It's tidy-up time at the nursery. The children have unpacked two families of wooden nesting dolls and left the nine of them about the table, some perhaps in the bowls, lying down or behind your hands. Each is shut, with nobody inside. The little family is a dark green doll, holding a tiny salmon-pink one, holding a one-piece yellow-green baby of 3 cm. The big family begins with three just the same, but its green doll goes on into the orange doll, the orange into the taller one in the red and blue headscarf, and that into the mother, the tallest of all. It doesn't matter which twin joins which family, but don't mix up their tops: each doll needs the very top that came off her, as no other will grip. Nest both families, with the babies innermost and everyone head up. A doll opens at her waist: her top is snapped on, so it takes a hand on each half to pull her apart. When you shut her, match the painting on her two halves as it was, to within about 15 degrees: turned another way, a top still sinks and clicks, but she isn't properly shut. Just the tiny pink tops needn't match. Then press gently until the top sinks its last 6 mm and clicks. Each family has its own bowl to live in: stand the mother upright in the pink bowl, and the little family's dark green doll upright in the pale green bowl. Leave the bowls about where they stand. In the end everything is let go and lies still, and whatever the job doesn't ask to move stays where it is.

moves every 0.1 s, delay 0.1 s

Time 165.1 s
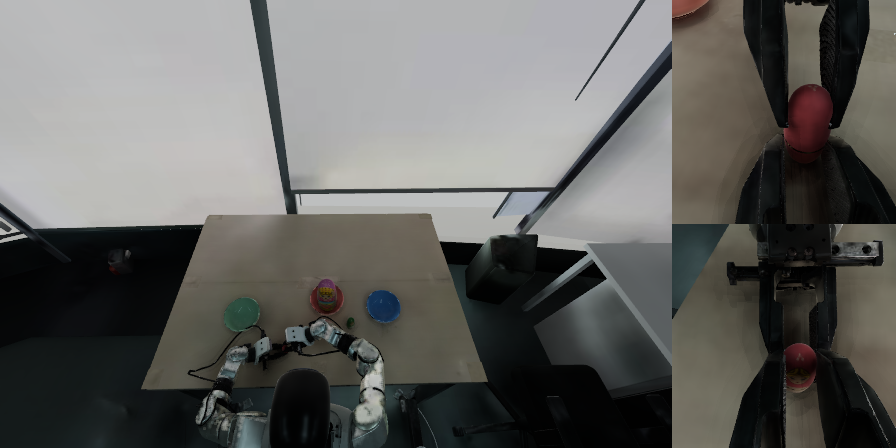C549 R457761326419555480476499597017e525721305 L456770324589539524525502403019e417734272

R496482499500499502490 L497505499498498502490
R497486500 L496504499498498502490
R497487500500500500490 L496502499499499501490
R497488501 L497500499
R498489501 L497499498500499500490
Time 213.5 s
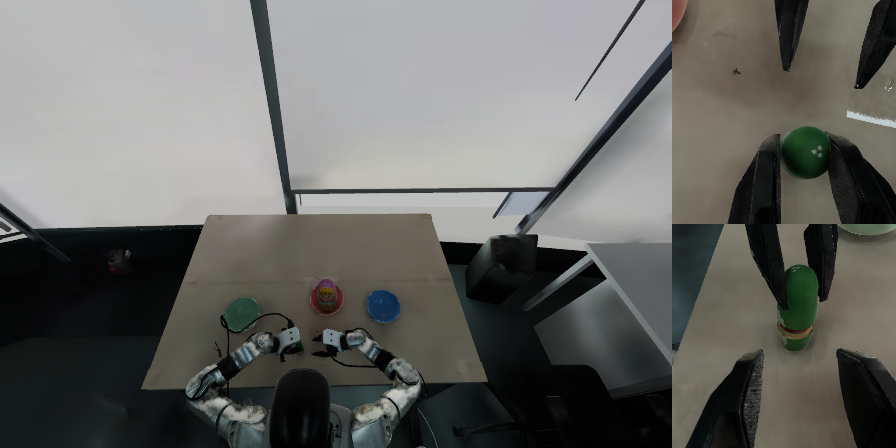C549 R483756325409542501500499600042e552722291 L470757324566573519526502403024e412716285

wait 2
L500502499
L499504499
L500506500
L500506500499500500490
L500506500
L500506500
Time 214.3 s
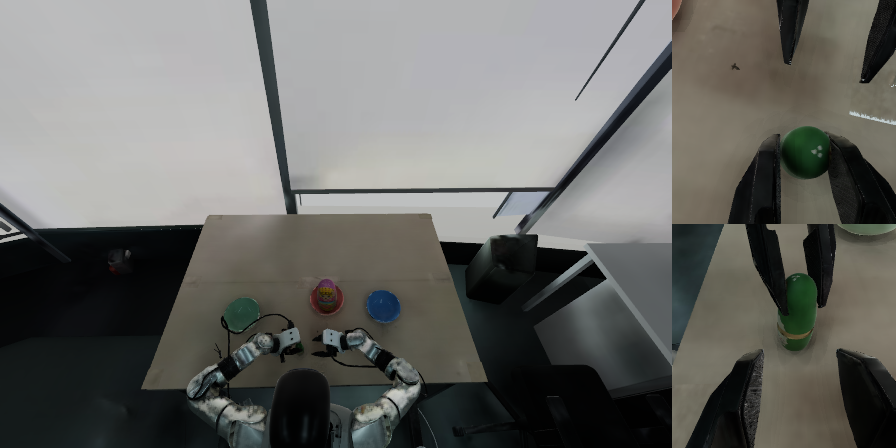C549 R483756325409542501500500600042e552722291 L470758324566573519526502403024e412716285

L499507500
L499508499499500501490
L500504500
L499504499
L498504498
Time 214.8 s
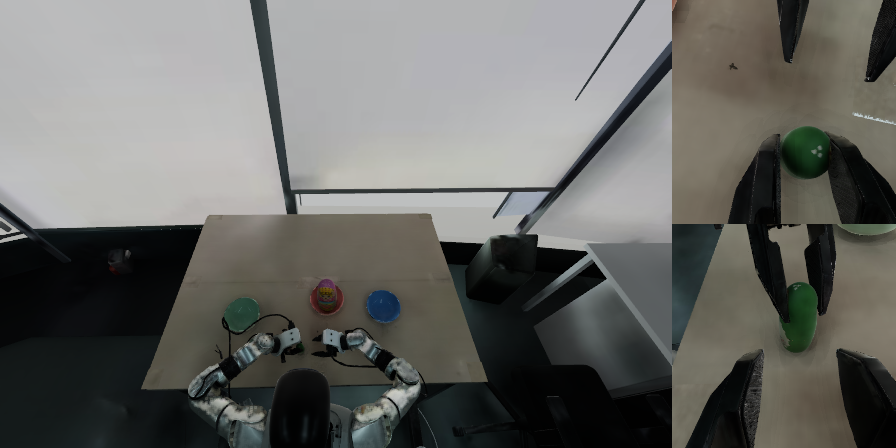C549 R483756325409542501500500600042e552722291 L470760324566573518525502403024e413717285

L498504499
L498501499
L498498498
L498493498
L498488499500499500490
L500482500
L501478501
